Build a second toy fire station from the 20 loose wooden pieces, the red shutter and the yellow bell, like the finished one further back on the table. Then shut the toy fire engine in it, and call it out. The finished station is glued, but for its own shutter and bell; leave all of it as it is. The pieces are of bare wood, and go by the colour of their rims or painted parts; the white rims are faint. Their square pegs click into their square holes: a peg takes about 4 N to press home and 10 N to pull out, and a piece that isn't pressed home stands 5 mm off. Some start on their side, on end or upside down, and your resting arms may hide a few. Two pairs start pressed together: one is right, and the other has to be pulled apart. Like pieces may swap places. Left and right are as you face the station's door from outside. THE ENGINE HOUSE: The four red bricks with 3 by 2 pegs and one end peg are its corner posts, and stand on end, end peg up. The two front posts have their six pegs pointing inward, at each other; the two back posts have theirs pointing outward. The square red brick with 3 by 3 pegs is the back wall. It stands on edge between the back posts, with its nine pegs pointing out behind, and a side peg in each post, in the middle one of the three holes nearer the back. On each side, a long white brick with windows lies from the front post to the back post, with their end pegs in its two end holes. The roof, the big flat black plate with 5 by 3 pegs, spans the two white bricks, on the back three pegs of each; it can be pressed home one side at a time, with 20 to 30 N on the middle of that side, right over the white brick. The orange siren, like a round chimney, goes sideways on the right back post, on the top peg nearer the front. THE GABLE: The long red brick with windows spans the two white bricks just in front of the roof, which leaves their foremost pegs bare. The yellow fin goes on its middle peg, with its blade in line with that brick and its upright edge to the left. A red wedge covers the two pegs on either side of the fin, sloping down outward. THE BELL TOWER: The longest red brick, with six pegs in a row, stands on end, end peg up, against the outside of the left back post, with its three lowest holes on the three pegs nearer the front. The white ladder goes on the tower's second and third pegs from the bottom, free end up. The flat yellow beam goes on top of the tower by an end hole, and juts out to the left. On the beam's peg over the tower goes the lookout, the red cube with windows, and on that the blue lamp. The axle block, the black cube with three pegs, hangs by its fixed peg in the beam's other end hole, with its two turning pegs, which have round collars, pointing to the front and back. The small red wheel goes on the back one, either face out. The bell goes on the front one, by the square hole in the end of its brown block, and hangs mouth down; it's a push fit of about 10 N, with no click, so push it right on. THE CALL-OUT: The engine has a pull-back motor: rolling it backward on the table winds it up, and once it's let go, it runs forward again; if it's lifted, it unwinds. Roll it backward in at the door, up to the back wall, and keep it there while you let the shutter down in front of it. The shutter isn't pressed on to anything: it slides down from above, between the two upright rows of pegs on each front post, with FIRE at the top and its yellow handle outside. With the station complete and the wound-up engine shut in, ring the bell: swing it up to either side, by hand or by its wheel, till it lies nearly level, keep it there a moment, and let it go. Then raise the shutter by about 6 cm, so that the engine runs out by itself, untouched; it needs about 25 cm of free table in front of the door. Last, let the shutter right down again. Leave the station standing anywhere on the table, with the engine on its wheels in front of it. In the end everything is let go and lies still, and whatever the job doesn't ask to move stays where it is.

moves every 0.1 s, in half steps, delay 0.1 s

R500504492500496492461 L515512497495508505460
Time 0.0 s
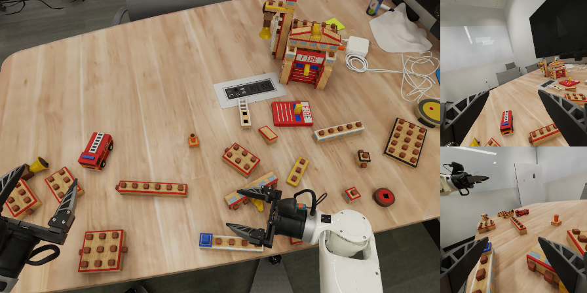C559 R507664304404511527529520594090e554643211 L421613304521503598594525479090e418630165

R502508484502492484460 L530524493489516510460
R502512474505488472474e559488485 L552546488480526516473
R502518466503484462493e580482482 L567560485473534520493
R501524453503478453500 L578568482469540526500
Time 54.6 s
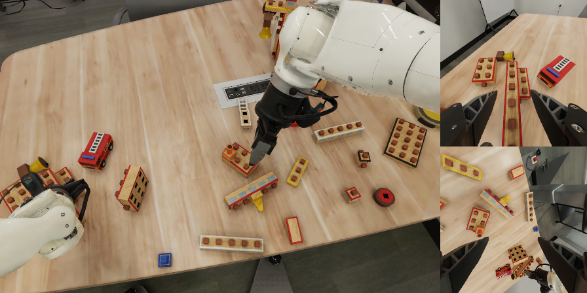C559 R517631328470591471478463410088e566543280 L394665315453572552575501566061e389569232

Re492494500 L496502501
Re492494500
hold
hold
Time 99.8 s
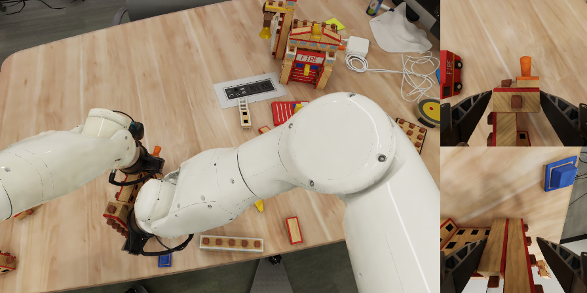C559 R444672297452587510480500402083e534563288 L446669335505596527597501477081e417565257

L500476492
R506486499 L494454492
R513476497 L494442490
R525460500 L466440486
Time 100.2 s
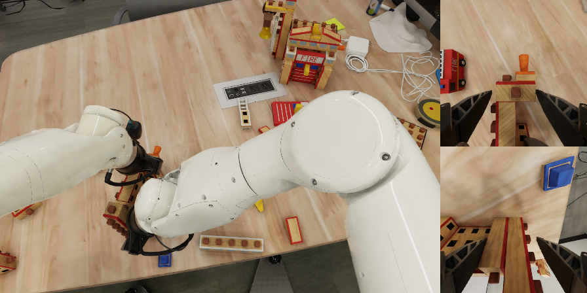C559 R444670296452587510480500402083e535562288 L446664333505597526597501477081e414562255

R535450498502498499500 L441446482
R550462524511486486500 L414460482
R561482547521474474500 L408472482
R569500572531468466500 L417480484
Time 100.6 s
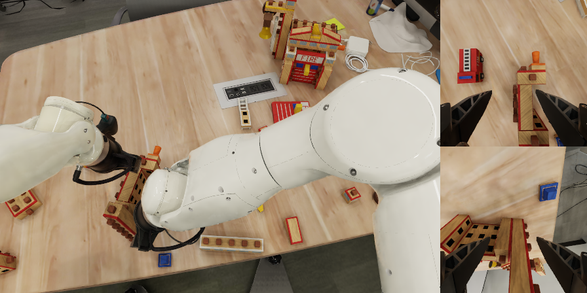C559 R452663299457589511488506401083e539554287 L433655329506596526597501477081e407556248

R574510579534462463500e480472487 L433482488
R577516582534462461467e476480488 L457486492
R575516582534464461467 L468490496
R576516580533462458481 L486494499e506482499
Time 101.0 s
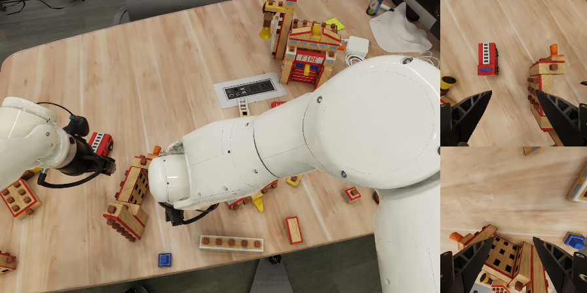C559 R467665314477594524520528406062e535547284 L421653326506596526597501477081e401554243

R577514582533462458500 L493496502e511480505
R577514584534462461500 L497494503
R578516580534462461500 L497496503
R578516580532462460500 L499496504
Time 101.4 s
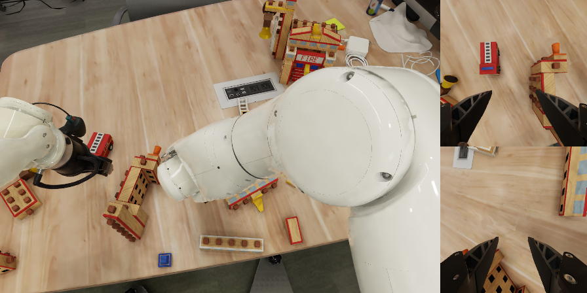C559 R482668331494590542554539425051e526545281 L420652326505596526597501477081e402552243

R576516578532462460500 L499496504
R578516578533462458500 L499496504e513484505
R578518576533462458500 Le517482506
R578518578533462458500 L496498499
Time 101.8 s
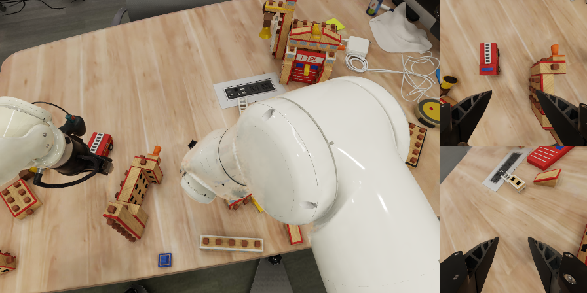C559 R496670347503578563583533455051e518550280 L420652327506596526597500477081e403551243

R579518574533462458500
R572516569529464464500e501558515
R567518563525468465500e512560517
R555516552521474472500 Le515486506
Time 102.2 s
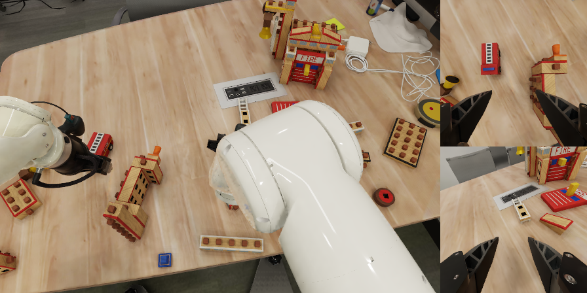C559 R510673362502560580598515486051e515560281 L420652326505596526597501477081e404550244

R544514539518478477500 Le517484508
R533508526512486484500
R524506518507492489500
R512502511503496495500
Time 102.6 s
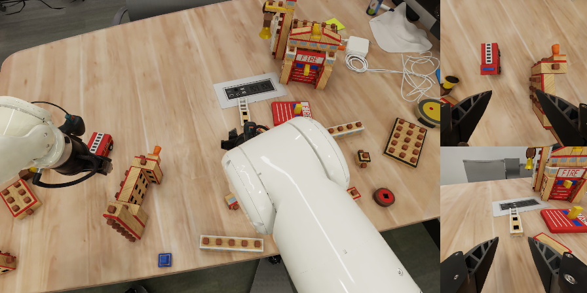C559 R517675370499551586600502500051e516569283 L420652326505596526597501477081e405548244

R507502504
hold
hold
hold
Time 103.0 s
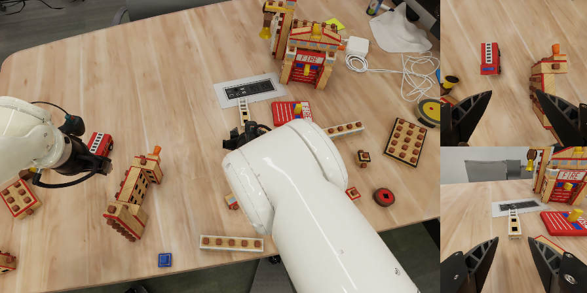C559 R518675371499550587600500501051e516570283 L420652326505596526597501477081e405548244

hold
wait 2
R505510515502496500500
R507522532503494503500
R510528537501496502500
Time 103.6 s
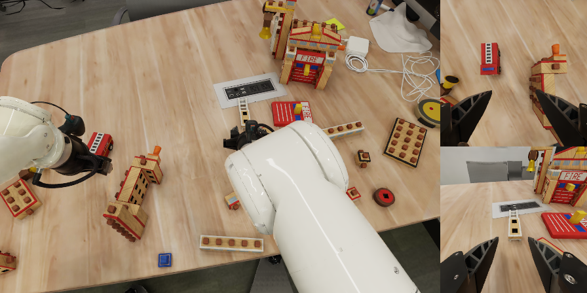C559 R519676373497549587600501504051e518572284 L420652326505596526597501477081e406548244

R504526536
R499516531
R499512522
R499508512
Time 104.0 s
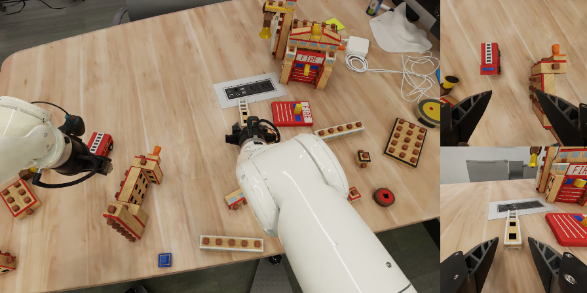C559 R519680380495548587600501505051e521580285 L420652326505596526597501477081e406548244

R502506507
R501504502500500500460
R502502500500500498460
R500502500500500498464
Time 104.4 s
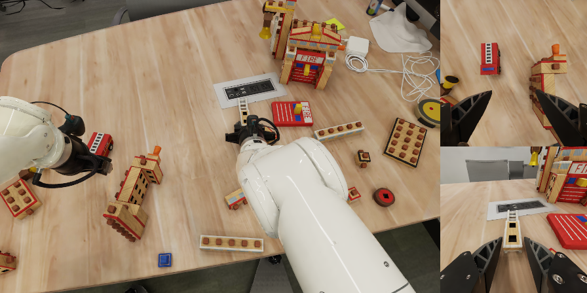C559 R519681381495548587600501505034e521582285 L420652326505596526597501477081e406548244

R498500500500500500470
R498500500498498500470
R498500500498500500470
R498488500
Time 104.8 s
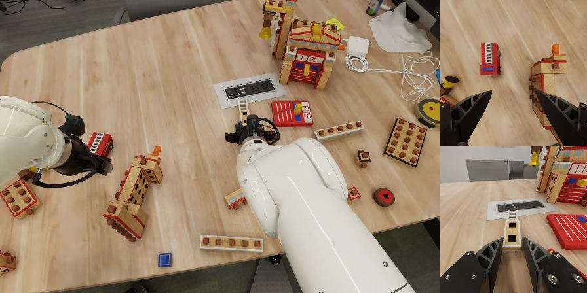C559 R519681381495548587600501505031e521581285 L420652326505596526597501477081e406548244

R499474498
R500446502
R497426503
R497446505
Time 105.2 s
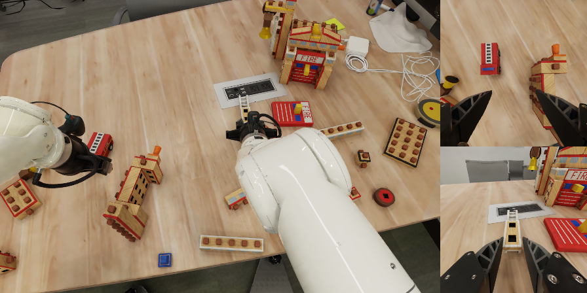C559 R520674381496549587600500505031e520576285 L420652326505596526597501477081e406548244

R498480501
R499502496
hold
hold
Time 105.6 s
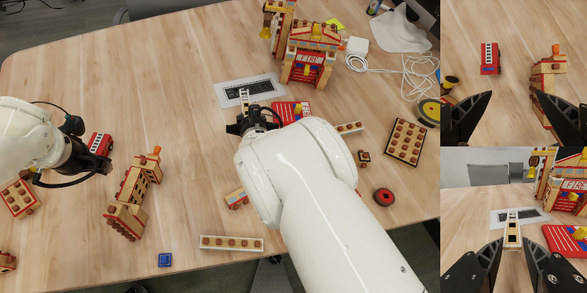C559 R520670381496549587600500505031e520570285 L420652326505596526597501477081e405548244

hold
R497494497498506508490 L508494502503500488478
R498490493496514516490 L514490501507498479478
R497482487494526525490 L519480505514496466488
R498478483490536533490 L530474503517498455500
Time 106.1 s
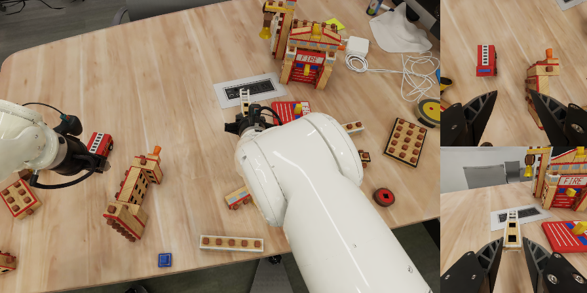C559 R519669380498550586600508497031e521567285 L423650327516594530597491478060e402549241

R493472480488542540490 L532470504521496445500
R493468478487544544490 L538470503523496440500
R490468475487546546490 L539472501523496438500
R490466475487546546490 L536470503523496438500e458570461
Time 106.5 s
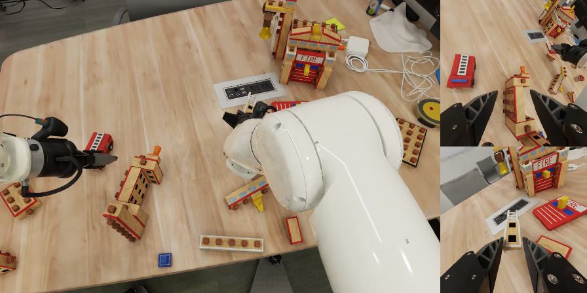C559 R519664375509559580587534466031e526558285 L431643328551574544586456475060e392556233

R490466475485546546490 L534470502521496437500e468576470
R491466475485546544490 L532470504521496437500
R489466477487546544490 L534470506523496438500
R490468475487546546490 L532474504523494440500
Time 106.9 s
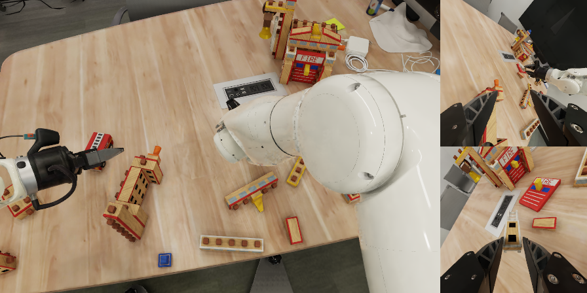C559 R517658370514570570555553436031e535549285 L440635329576535555558427465060e387569228

R490468475487546546490 L530476503520496443500
R489468477487546544490 L531480501516498448500
R489468477489550538490 L524484504514496458500e514566510
R491466475490556535490 L520488503512498466500e515558506
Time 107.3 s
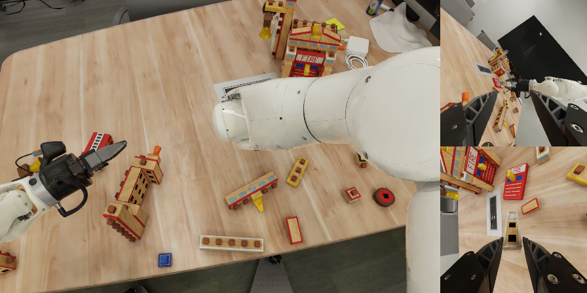C559 R516652364512581558511557418031e546545284 L447629329581494559527415454060e389581231

R487466476491556531490 L512490503508498477500
R489468477491556529490 L507496504505498487500
R487468476491558529490 L501498502504498493500
R489470477491558529490e498482493
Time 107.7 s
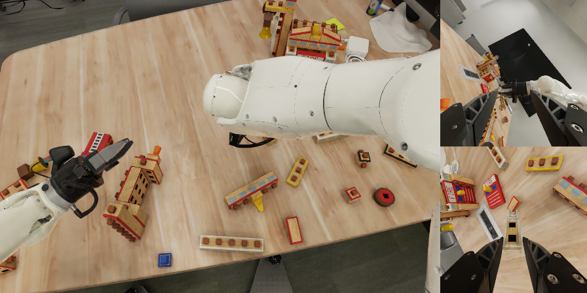C559 R514645358516588546464548420031e552544284 L450627330578478559514415450060e391589232

R489470477491558529490e488474489 L496502501
R496464481492558525490
R496466481492558527490
R493466480492558527490
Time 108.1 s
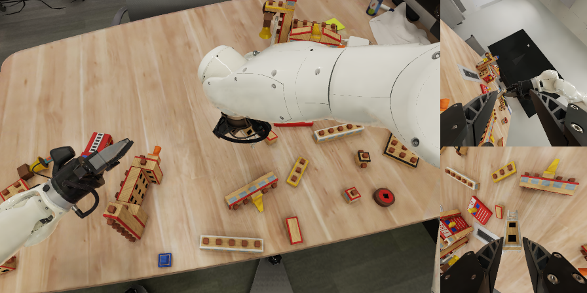C559 R512640352514594532424531442031e552541282 L450627330578478559514415449060e392589232

R494466480492558527490
R494468480492558527490
R497468479490558524490
R497468479489558522490
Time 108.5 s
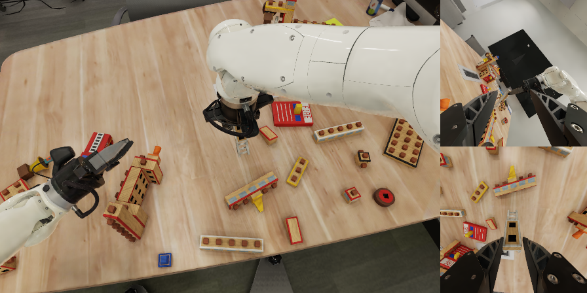C559 R510633347506598520403510479031e552537280 L449627330578478559514415450060e392590232

R491476479481558518490
R485484478473556516490
R476494478470556515490e491530519
R475500477468554513490e494540523
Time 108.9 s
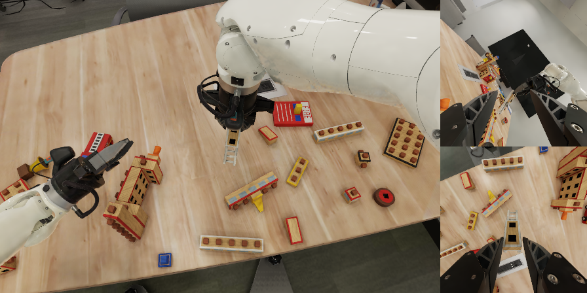C559 R507629341498600503402497521031e551536280 L449627330578478559514415450060e392590232

R467502476465554516490
R469502476467554517490
R469502476468552515490
R471502477466552514490
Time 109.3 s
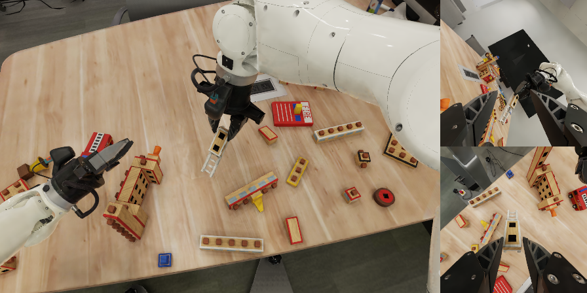C559 R500629335483597482419497559031e551543283 L449627330578478559514415450060e392590232

R471502477466554514490
R471502477466554514490
R471500477466554514490
R471500477465554516490
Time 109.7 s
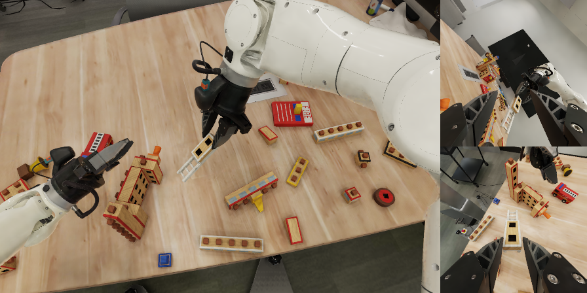C559 R493628330463587469449509585031e554549285 L449627330578478559514415450060e392590232

R471502475462548520490
R471502475460544521490
R467502490459540527490
R464500504457538533490e531574509
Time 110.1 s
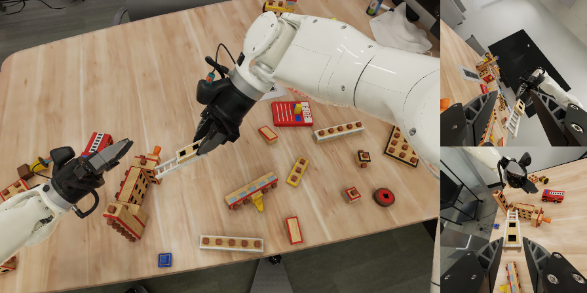C559 R486627326439570463478529593031e561555286 L449627330578478559514415450060e392590232

R466504512457536535490e525584508
R464500514458534539490
R463502516458534539490
R467504517456536537490
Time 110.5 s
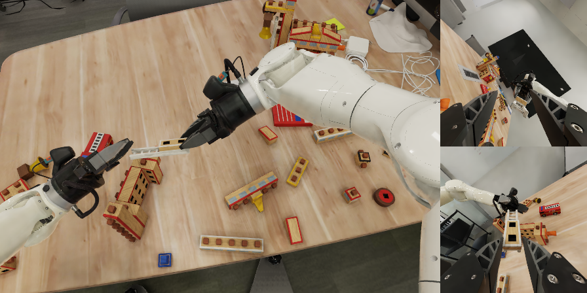C559 R478626328414538465489553584031e565570287 L449627330578478559514415450060e392590232

R467506517457536535490
R466504514458534537490
R467504511461530534490
R471506511464528530490
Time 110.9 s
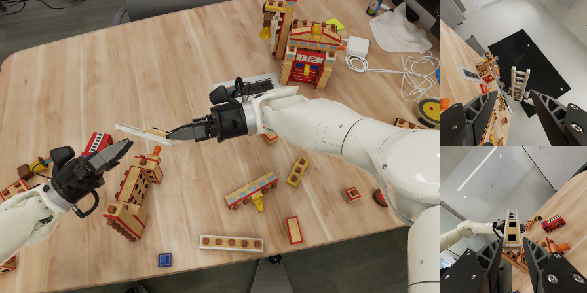C559 R470626332402505482491574567031e567583286 L449627330578478559514415450060e392590232

R477500511471524526490e510554484
R482504506475518521490e510548484
R490500506482512516490
R493502502489508510490
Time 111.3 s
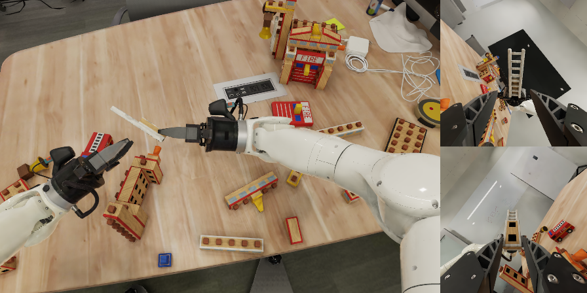C559 R466626334401485499487584553031e569592283 L449627330578478559514415450060e392590232

R496502501495504503490
hold
hold
hold
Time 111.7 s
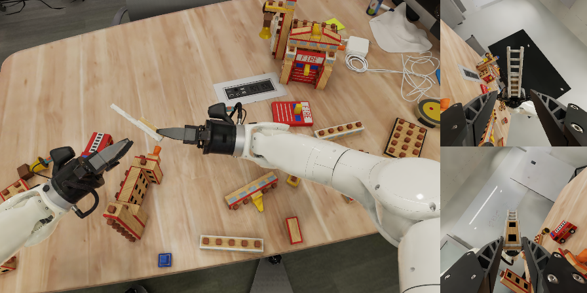C559 R465626334402483502486585550031e569594283 L449627330578478559514415450060e392589233

hold
L514496510497508503500
L528492519496514507500
L544484529500516510500
L551486535498516510500
L548488530499512506500
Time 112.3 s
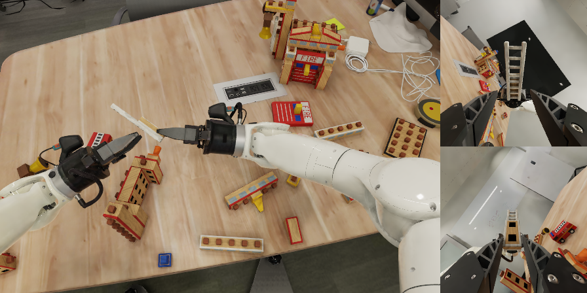C559 R465626334402483502486585550031e569594283 L455625334584483552513414451060e395588237

L538490523501506504500
L527494517
L521492513e507508504
L515494508e502508500
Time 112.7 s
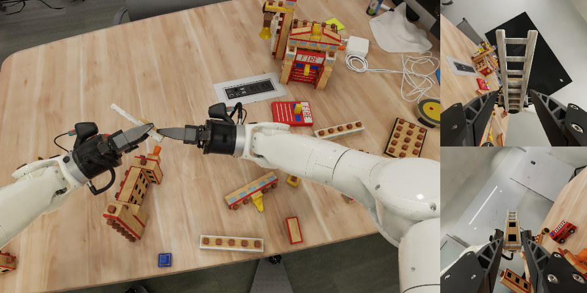C559 R465626334402483502486585550031e569594283 L462624338586485549513414450060e399588242

L509498504
L506500501500500500460
L504500501500500500460
L502500500500500498460
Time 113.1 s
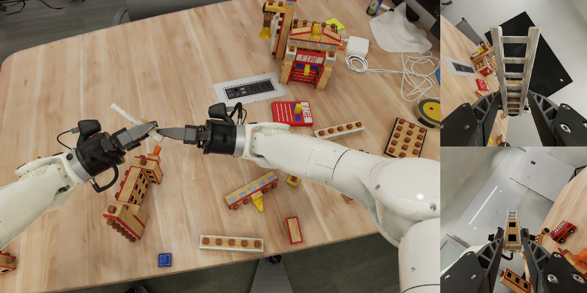C559 R465626334402483502486585550031e569594283 L463624339586485549514414450038e399589242

L504498499500500498469
L504498499500500500470
L504498499500500500470
L502498499
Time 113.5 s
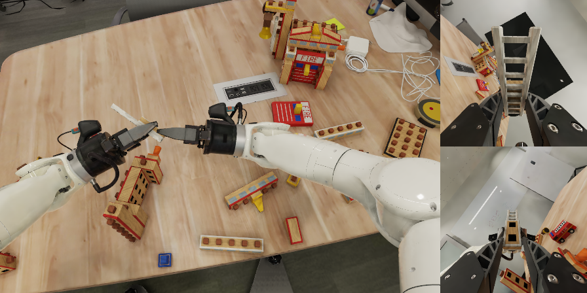C559 R465626334402483502486586550031e569594283 L463624339586485549514414450031e399589242

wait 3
R500500500500500500514
R500500500500500500512
R500500500500500500510
L497500503
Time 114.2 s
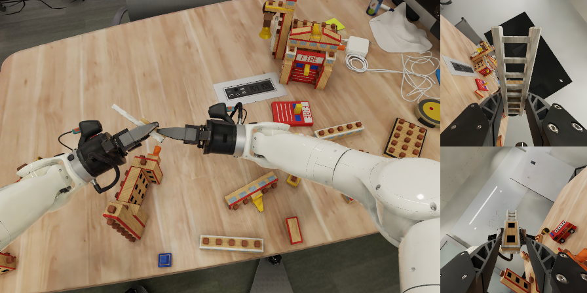C559 R465626334402483502486585550042e569594283 L464623338586485549513414450031e399589242

L497500503
L497502503
R518504500
R539506499
R541510500
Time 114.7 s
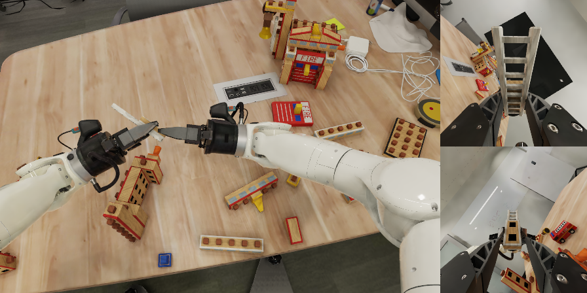C559 R467626335402482502486585550042e570594282 L464623339586485549513414450031e399589242

R530510497
R528508496 L494494482501496506490
R534510496 L486486464504492511490
R537512490506496491500 L476470439508488518490
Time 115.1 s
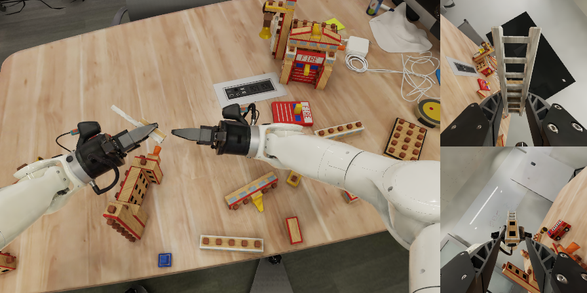C559 R474627335402482502486585550042e574593281 L463623337585488551517415450031e396587239

R539512483514490483500 L472464419509486525490
R522504476523486473500 L467464398510482529490
R507502469529482466500 L463472386511480533490
R499496461534476461500e525448498 L461482380511480533490e459486328
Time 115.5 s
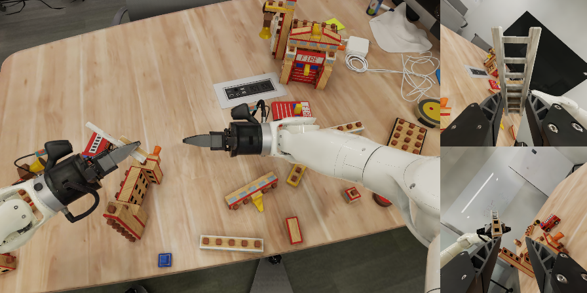C559 R479630330400498493495580560042e578587280 L456618320579502561541425449031e383577217

R501498459537476455500e526446496 L460488382511478531490e481502321
R499490461541476458500 L460490382511478531490
R498492458539474458500 L460492382511478531490
R500498457538474454530 L464516399512476534490
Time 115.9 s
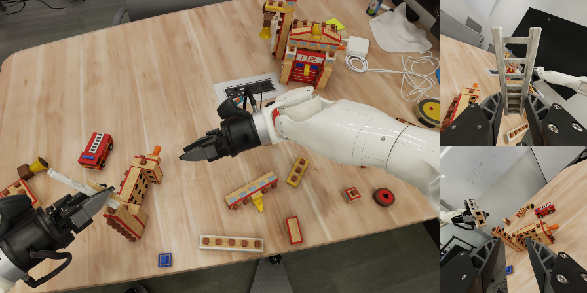C559 R479631322408534480505561579042e582576280 L446618296566516573567443452031e380575182

R500496459540474454530 L471544413514474538490
R497494462543472459517 L488584448510474535490
R493496461546470464500e492460500 L500612482509476533490
R481498475549470468500e478468507 L510628492507480532490e461508604
